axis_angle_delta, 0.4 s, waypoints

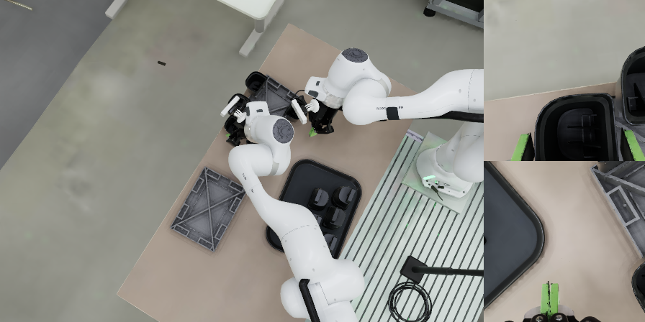R 471 -197 143, -3 42 -91, 79 -54 -28, 0. L 718 -92 79, 51 -5 -86, -9 -100 0, 76. Camera 465 289 1528, 11 -19 -97, -86 -51 0

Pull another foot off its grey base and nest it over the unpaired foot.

right position: 13.8 -2.0 -3.2; rotation: 0.13 0.52 -0.84 26.6; gripper: 0.0
left position: 0.0 0.0 0.0; gripper: 7.6
